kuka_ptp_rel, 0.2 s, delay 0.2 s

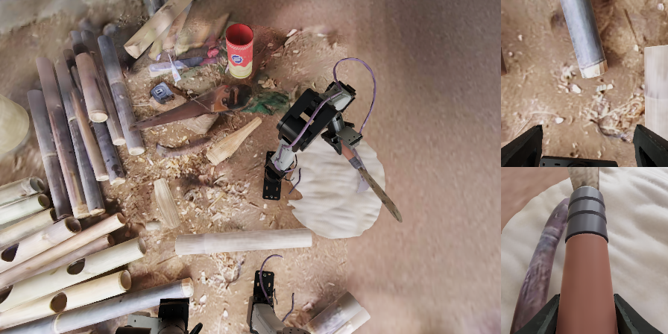R joints -129 94 58 -65 48 108, -245 -336 119, -50 57 -66, 77 63 -4, 32. L joints -2 75 86 -86 -2 -6, 241 228 261, 26 2 -97, 8 -100 0, 61. Camera 68 -5 940, 3 -26 -96, -99 -11 0

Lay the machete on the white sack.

R: PTP_REL {A1 -0.22, A2 -0.07, A3 -0.16, A4 0.18, A5 -0.11, A6 -0.20}
R: GRIP(14.7)
L: GRIP(62.1)
